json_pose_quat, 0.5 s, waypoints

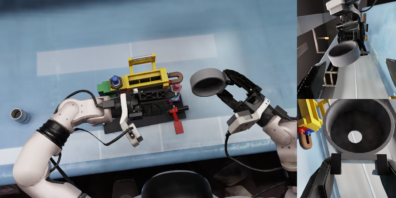R 291 -153 327, 74 67 -1, 29 -31 91, 51. L 258 -28 318, 4 -100 3, -4 -3 -100, 81. Camera 86 37 952, 28 -3 -96, -10 -100 0
{"right": {"position": [0.291, -0.153, 0.327], "rotation": [0.141, 0.420, 0.571, 0.690], "gripper": 0.051}, "left": {"position": [0.258, -0.028, 0.318], "rotation": [0.002, -0.029, 0.695, -0.718], "gripper": 0.081}}

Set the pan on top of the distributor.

{"right": {"position": [0.285, -0.131, 0.332], "rotation": [0.155, 0.279, 0.655, 0.685], "gripper": 0.010}, "left": {"position": [0.261, -0.028, 0.323], "rotation": [0.008, -0.032, 0.690, -0.723], "gripper": 0.082}}
